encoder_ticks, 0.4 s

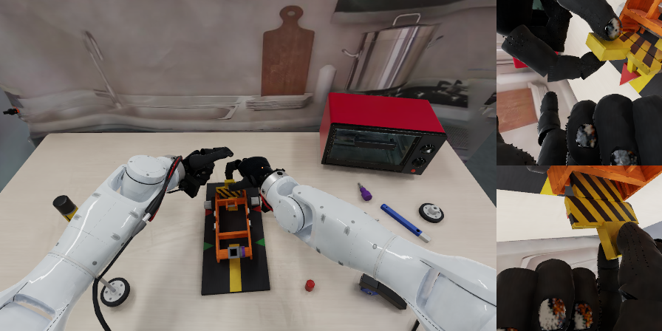R joints -47 -68 20 -65 -23 3 -15, 564 54 129, -7 86 -51, -99 -10 -3, 8, tips 4 -146 187, 8 -162 180, -4 -127 90, 6 -125 86, 10 -127 69. L joints 58 -69 -58 -69 -12 22 -16, 594 47 183, 6 -100 4, 71 1 -70, 58, tips -45 122 192, -37 191 188, -11 134 94, -1 132 79, 10 126 67. Camera 93 -15 699, 68 1 -73, 0 -100 -2
1515,1273,2278,1309,1785,2080,1882,8,4,-146,187,8,-162,180,-4,-127,90,6,-125,86,10,-127,69,2703,1260,1394,1261,1911,2298,1866,58,-45,122,192,-37,191,188,-11,134,94,-1,132,79,10,126,67

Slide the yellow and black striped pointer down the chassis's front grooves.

1521,1263,2278,1324,1795,2078,1903,0,4,-146,187,8,-162,181,-4,-127,90,6,-125,86,10,-127,69,2702,1260,1394,1261,1912,2298,1866,60,-45,122,192,-37,191,188,-11,134,94,-1,132,79,10,126,67
